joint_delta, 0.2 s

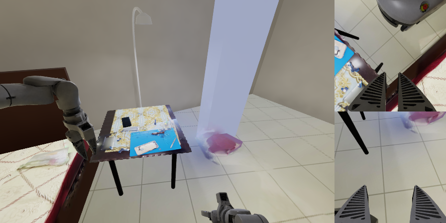R joints -68 0 0 -102 1 -56 0, 414 -231 -217, 47 1 -88, -1 -100 -1, 119. L joints -48 71 109 -86 1 -21 -78, 503 403 137, 0 0 -100, -81 59 0, 31. Base. Camera 40 26 643, 87 0 -49, 1 -100 0

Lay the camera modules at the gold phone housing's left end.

L500500500500500500500499 B510503494
